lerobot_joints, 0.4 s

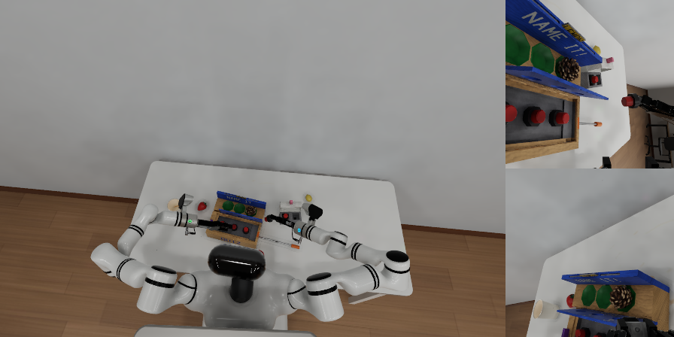R joints 23 55 29 111 39 1 -94, 347 -122 206, 49 65 -58, 5 -68 -73, 22. L joints -20 -76 119 79 49 64 -168, 287 87 219, 4 -89 -45, -8 -46 89, 42. Camera -112 -28 1396, 51 1 -86, 4 -100 1
{"right_j1.pos": 22.6, "right_j2.pos": 55.4, "right_j3.pos": 29.2, "right_j4.pos": 111.1, "right_j5.pos": 39.4, "right_j6.pos": 0.9, "right_j7.pos": -93.8, "right_grip.pos": 35, "left_j1.pos": -20.4, "left_j2.pos": -76.3, "left_j3.pos": 119.0, "left_j4.pos": 79.0, "left_j5.pos": 49.3, "left_j6.pos": 63.6, "left_j7.pos": -167.6, "left_grip.pos": 69}

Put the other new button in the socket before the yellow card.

{"right_j1.pos": 13.9, "right_j2.pos": 63.1, "right_j3.pos": 27.3, "right_j4.pos": 107.4, "right_j5.pos": 38.3, "right_j6.pos": 17.4, "right_j7.pos": -94.6, "right_grip.pos": 18, "left_j1.pos": -14.5, "left_j2.pos": -85.5, "left_j3.pos": 117.1, "left_j4.pos": 66.5, "left_j5.pos": 37.8, "left_j6.pos": 75.8, "left_j7.pos": -154.3, "left_grip.pos": 70}
